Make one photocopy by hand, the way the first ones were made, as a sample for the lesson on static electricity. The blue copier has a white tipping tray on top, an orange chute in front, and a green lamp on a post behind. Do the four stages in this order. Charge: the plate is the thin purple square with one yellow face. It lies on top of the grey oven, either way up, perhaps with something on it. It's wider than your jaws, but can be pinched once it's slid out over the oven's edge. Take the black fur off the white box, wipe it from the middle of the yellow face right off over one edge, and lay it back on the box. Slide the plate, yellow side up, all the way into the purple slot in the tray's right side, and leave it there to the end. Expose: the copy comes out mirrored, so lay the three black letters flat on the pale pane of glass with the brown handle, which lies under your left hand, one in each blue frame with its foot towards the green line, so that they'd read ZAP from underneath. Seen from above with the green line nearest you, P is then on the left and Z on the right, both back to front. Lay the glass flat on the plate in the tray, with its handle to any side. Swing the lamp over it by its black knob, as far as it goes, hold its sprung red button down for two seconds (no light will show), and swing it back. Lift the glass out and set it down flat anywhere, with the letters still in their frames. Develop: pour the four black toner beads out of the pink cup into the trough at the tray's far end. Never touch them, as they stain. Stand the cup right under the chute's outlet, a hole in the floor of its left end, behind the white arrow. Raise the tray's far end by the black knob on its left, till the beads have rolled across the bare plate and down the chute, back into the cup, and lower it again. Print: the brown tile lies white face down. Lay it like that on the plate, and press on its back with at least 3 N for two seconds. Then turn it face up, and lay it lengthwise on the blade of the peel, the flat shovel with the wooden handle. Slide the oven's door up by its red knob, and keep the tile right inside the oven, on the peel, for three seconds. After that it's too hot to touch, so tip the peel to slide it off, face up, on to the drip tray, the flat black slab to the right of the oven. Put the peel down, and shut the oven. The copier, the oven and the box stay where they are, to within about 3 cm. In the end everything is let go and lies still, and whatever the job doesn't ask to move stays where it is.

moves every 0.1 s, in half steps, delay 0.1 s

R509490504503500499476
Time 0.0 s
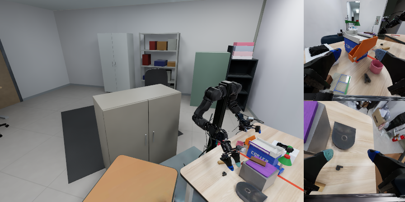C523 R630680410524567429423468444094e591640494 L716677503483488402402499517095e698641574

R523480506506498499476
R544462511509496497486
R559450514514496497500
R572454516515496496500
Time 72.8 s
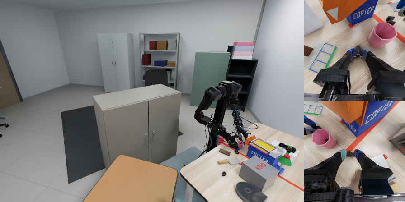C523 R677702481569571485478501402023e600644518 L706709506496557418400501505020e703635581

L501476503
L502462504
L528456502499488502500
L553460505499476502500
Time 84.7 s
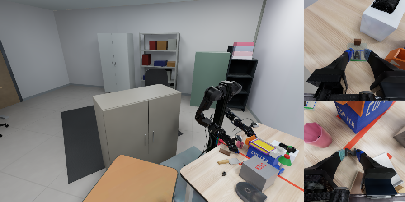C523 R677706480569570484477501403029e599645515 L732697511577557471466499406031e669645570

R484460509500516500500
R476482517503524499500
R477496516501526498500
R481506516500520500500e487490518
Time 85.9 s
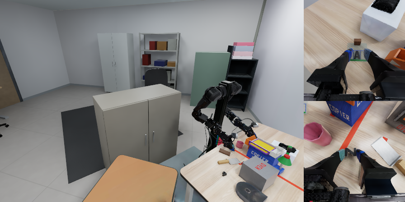C523 R670706484562571467453500412029e596642524 L732697511577557471466499406031e669645570

R499500504e492500490
hold
hold
hold
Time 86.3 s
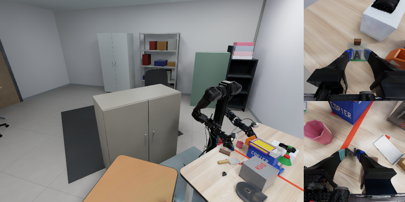C523 R670707485562571467453501412029e596642523 L732697511577557471466499406031e669645570

hold
R503504499
R502510501
R503514502
R502516504
R504514505
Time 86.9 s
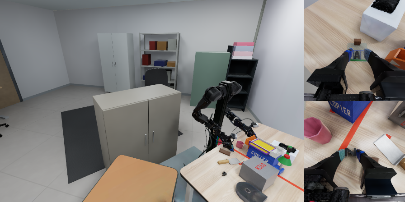C523 R670709485562571467453500412029e596642522 L732697512577557471466499406031e669645570

R502510504
R502504504e498502489
R501502503e495502489
hold
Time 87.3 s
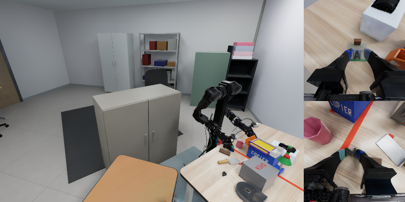C523 R671710486563571467453501412029e597643522 L732697512577557471466499406031e669645570

hold
hold
hold
R500502500500500500519
R500502500500500500519
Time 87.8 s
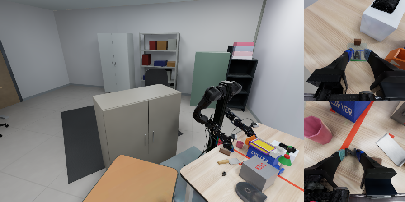C523 R671710486563571467453501412035e596643521 L732697512577557471466499406031e669645570

R500500500500500500512
hold
hold
hold
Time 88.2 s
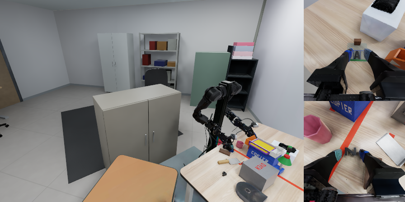C523 R671710486562571467453501412047e596643521 L732697512577557471466499406031e669645570

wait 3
R502496501
R502492501
R498474499
R495462497
R493452493499490497500
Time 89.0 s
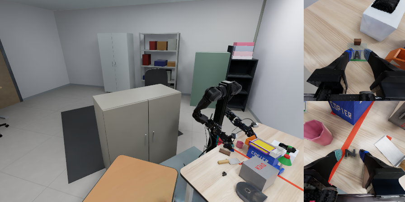C523 R671706485563571467453500412047e594642520 L732697512577557471466499406031e669645570

R494448488501482496500
R494468488499472497500
R499488497501464496500
R498498499501462496500
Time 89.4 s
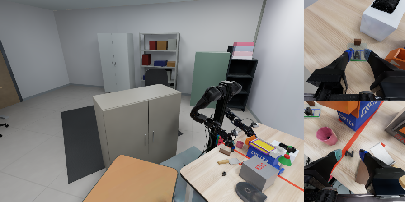C523 R670699485570569481471503404047e589640515 L732697512577557471466499406031e669645570

R499500497499462497500
R498502499499462497500
R501500498501462496500
R498502499501462496500
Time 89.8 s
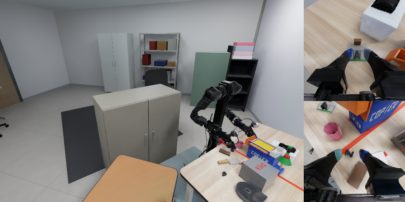C523 R670699484574567501498504400047e587639505 L732697512577557471466499406031e669645570

R498502499501462496500
R497504501499462497500e505490433
R498502499499462497500e510488429
R496502499501460498500
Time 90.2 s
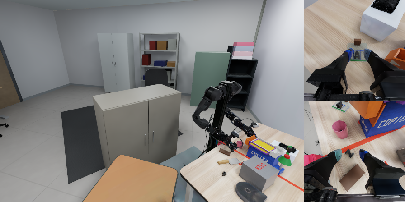C523 R670699485574564522525504403047e589638494 L732697512577557471466499406031e669645570

R498502499502462497500
R497504498499462497500
R497504498499462497500e532478430
R495504497499462497500
